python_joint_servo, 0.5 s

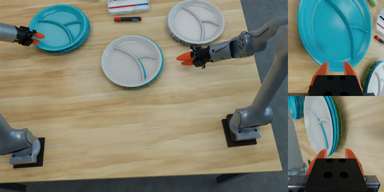R joints 2 101 -31 -4 49 28, 279 -214 101, 23 76 -60, -15 -58 -80, 33. L joints 11 112 -72 29 -31 -14, 448 362 110, 37 -46 -81, 20 -81 55, 29. Camera -260 -26 999, 41 -2 -91, -10 -99 -2
right.servo_j([0.035, 1.769, -0.534, -0.075, 0.856, 0.493])
right.gripper.move(0.033)
left.servo_j([0.197, 1.962, -1.254, 0.510, -0.544, -0.240])
left.gripper.move(0.029)

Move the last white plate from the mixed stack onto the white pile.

right.servo_j([0.037, 1.818, -0.499, -0.158, 0.876, 0.525])
right.gripper.move(0.030)
left.servo_j([-0.411, 1.811, -0.970, 0.137, -0.096, -0.412])
left.gripper.move(0.039)
